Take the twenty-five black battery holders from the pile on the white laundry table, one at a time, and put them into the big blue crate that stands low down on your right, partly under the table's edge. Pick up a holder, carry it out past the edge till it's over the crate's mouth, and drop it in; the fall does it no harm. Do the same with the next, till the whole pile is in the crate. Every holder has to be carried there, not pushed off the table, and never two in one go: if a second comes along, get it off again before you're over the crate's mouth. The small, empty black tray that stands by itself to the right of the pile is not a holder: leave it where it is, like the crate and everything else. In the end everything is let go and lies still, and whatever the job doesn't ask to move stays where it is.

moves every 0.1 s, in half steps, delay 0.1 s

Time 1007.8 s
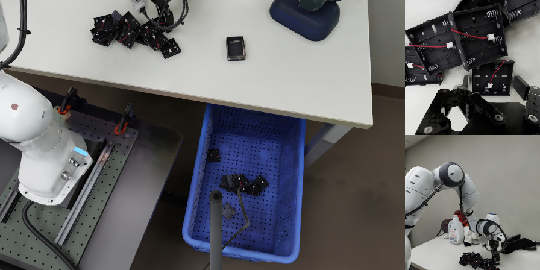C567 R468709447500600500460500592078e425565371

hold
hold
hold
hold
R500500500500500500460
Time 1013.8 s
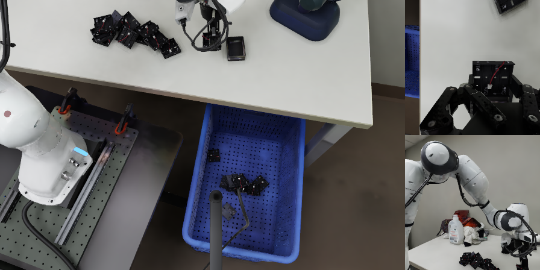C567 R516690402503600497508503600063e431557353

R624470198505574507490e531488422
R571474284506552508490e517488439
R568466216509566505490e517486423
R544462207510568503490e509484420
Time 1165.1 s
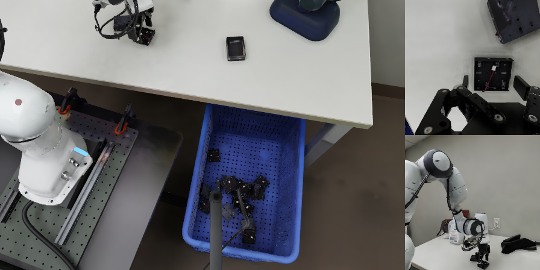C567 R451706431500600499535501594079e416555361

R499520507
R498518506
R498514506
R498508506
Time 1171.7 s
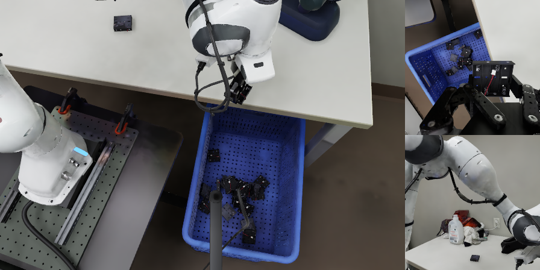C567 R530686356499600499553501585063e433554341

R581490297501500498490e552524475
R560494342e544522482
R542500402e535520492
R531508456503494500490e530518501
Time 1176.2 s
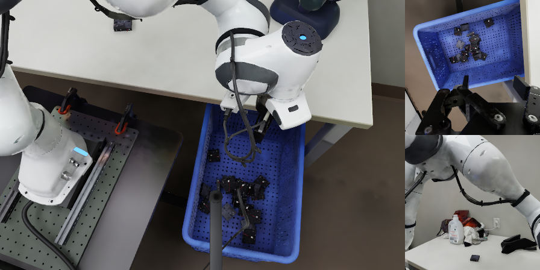C567 R540684339498600500536500593078e439556339

R351528836502370501500e445490564
R371520761502392501500e453490547
R299520804503368500500e434488552
R358512686501406498500e455490530
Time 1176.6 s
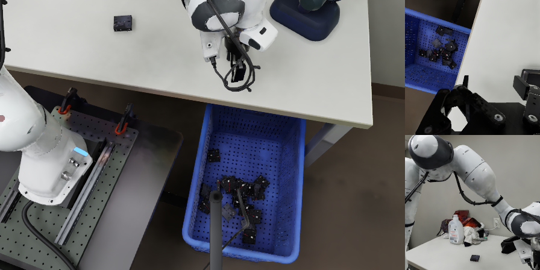C567 R520688387497600500481500598078e432555348

R281512722503376497500e435486532
R342506645503410497500e454490519
R256506680504380498500e434488523
R325504615503412500500e453490513
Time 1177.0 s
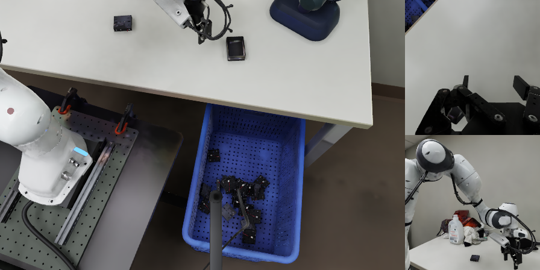C567 R487690423498600499428499569078e422554355

R257504629504390498500e439490514
R227504615504380498500e431488511
R290504579503406497500e448492506
R300502558503416497500e451492503
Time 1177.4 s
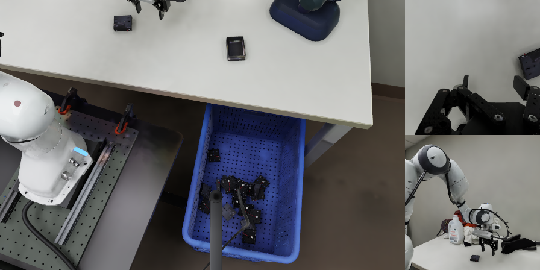C567 R453691441499600499404499527078e415553357

R369500530503436497500e467494499
R430500512503458500500e481496498
R476500504503478500500
R504502498502490501500
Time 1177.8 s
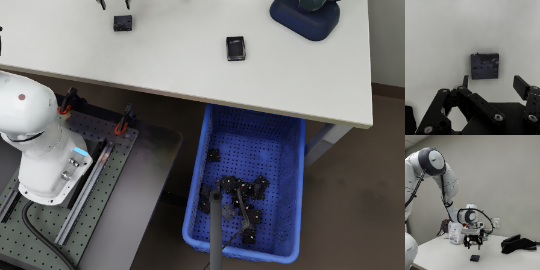C567 R429691447500600499400500496078e408552357

R514502499
R513502500
R510502500
R507502501
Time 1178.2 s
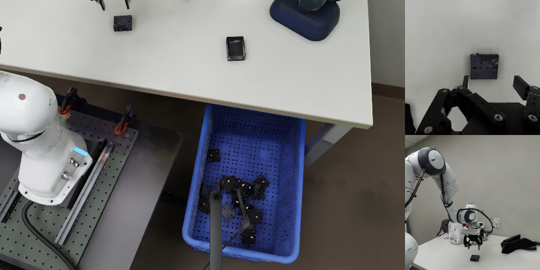C567 R430691446500600500400500493078e408551357

R504502501
hold
hold
hold
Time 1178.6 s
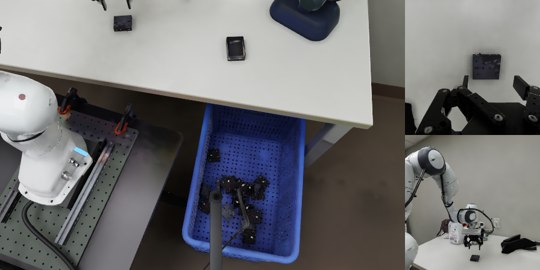C567 R431690446500600500400500493078e408551357

hold
hold
R500530500
R500554500
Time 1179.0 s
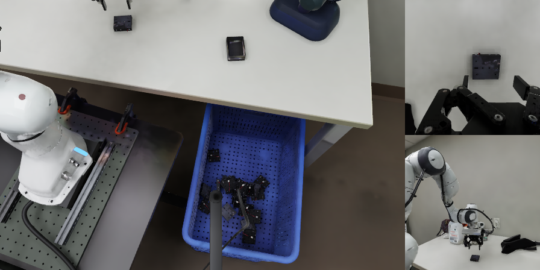C567 R430691446500600500400500493078e409552358

R500564500
R502568501
R502562504
R502552507
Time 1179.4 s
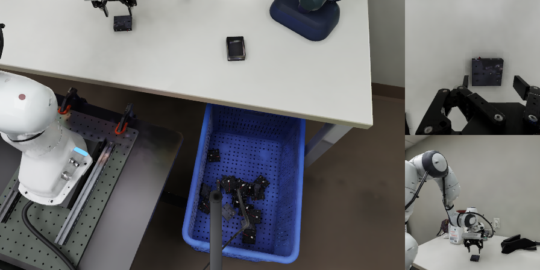C567 R430698445500600500400500493078e410554361

R502544507
R502536507
R504532508
R502526510
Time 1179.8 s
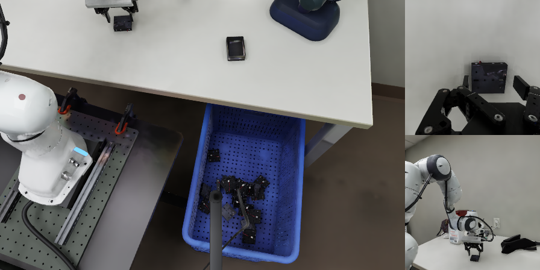C567 R430704445499600500400499493078e411556365

R502526510
R502526510
R504524511
R504520511
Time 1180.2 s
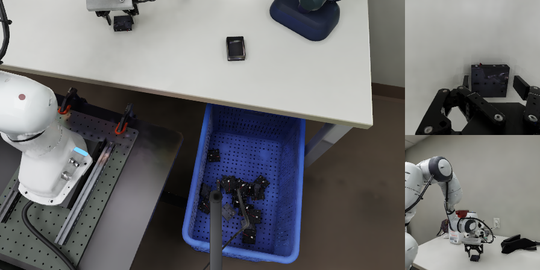C567 R430707445499600500400499493078e411557367

R504516511
R504510511
R504508511
R505508512
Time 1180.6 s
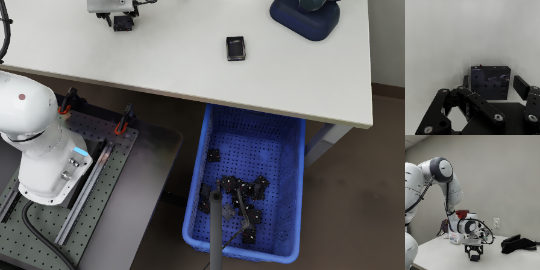C567 R430708445499600500400499493078e411558367

R505508512
R504508511
R502506507
R502504504
hold
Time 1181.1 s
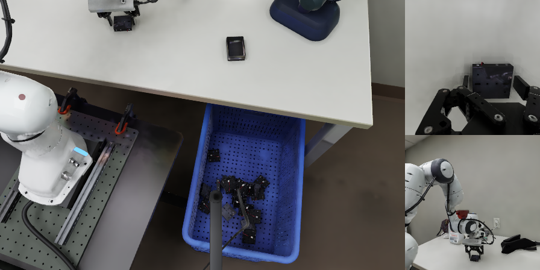C567 R430708446499600500400499494078e412559369

hold
R500498497
R501498496
R499498494
R498498496
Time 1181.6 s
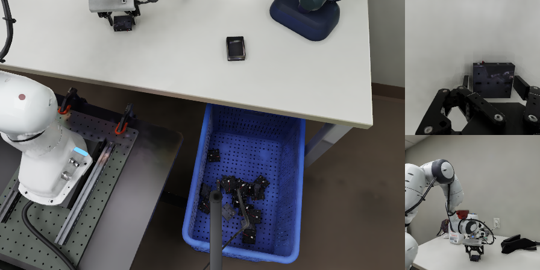C567 R431709447499600500400499493078e412559369

R498498496
R498498496
R498498496
R498498496
R498498496
R500496497
R498496499
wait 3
R498496499500500500460
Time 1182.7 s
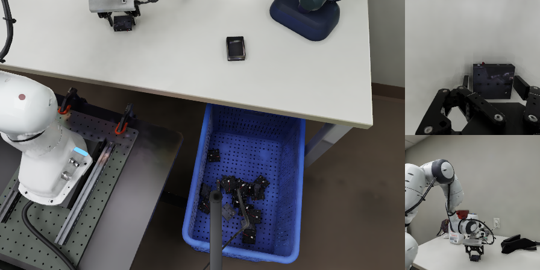C567 R431709446499600500400499493078e412559369

R498496499500500500460
R498496499500500500460
R498498499500500500460
R498500499500500500460
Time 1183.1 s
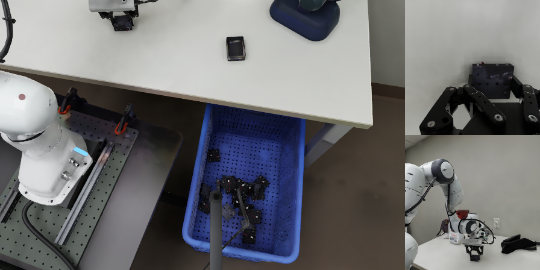C567 R431708446500600500400499493063e412559369

R498500499500500500460
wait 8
R500454500
R500408500
R500394500
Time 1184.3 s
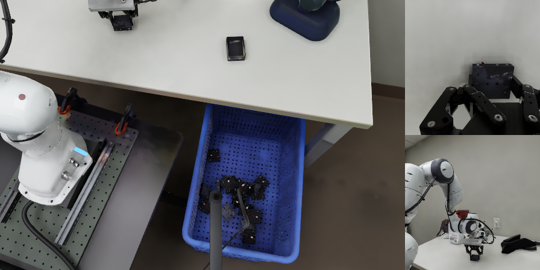C567 R431707446499600499400499493063e411558367

R500394500
R497430497
R495468496
R495494496
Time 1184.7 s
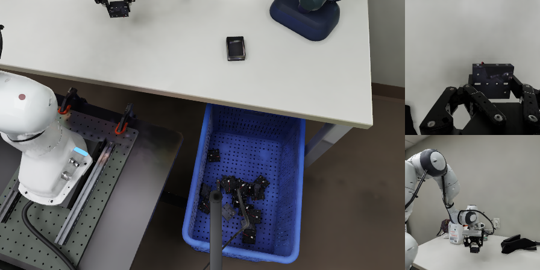C567 R431692447500600500400500493063e409552359

R494508498
R497508500
R497506503
R498504506
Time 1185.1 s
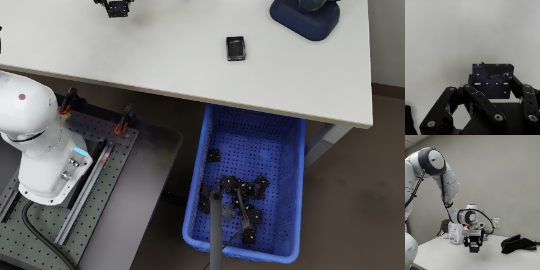C567 R431692445500600500400500493063e409552357

R498504506
R498504506
R498504506
R501504506
R501504506
R501504506
R501502506
R502502507
R502500507
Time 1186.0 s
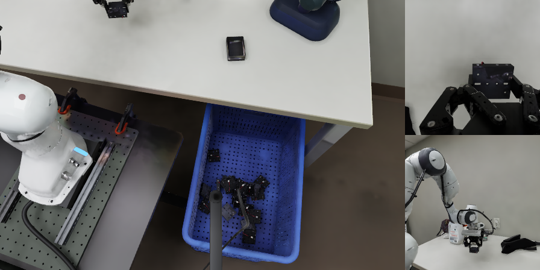C567 R430692445500600499400500493063e409552358

R503500505
hold
hold
hold
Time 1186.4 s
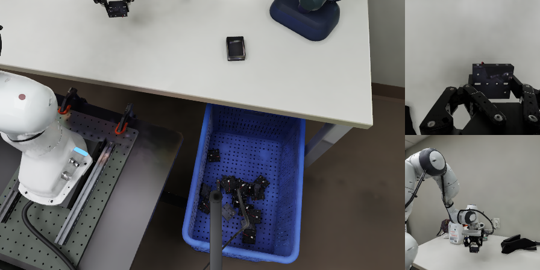C567 R430692446499600500400499493063e409552358

hold
R528500494500506500490e506500499
R600500476500524500490e523502498
R706500442499550502490e549506494
R818498381496578502490e578512487
R763498395496564502490e566510489
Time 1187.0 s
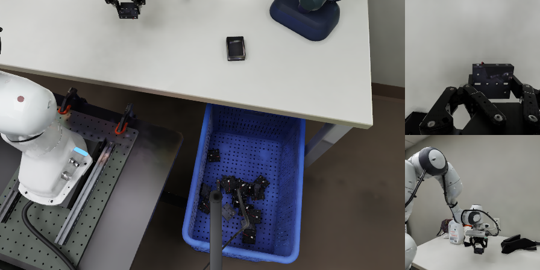C567 R453692440499600501401499514063e414553357

R800494330495576503490e578512481
R684496380496550505490e549510488
R734490304496570505490e564512472
R659492354496550505490e545508480
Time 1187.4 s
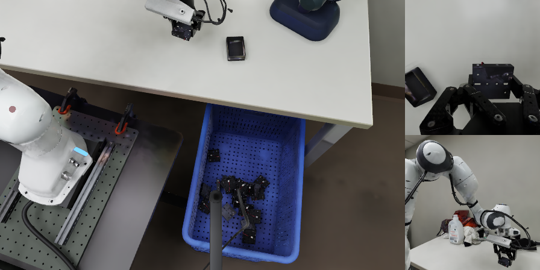C567 R490691420500600500411499545063e424554354

R712484255496572505490e563512461
R646486317498552506490e544508472
R671478226499570504490e557512453
R612484304499550504490e539508468
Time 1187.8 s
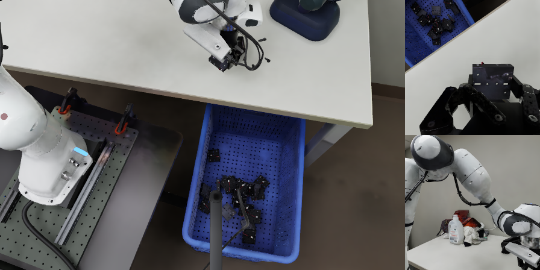C567 R520690387500600500431499572063e432555349

R619476230499564502490e545510454
R573482314499542504490e531508469
R569476264500552503490e534510458
R554474262500550503490e533508457
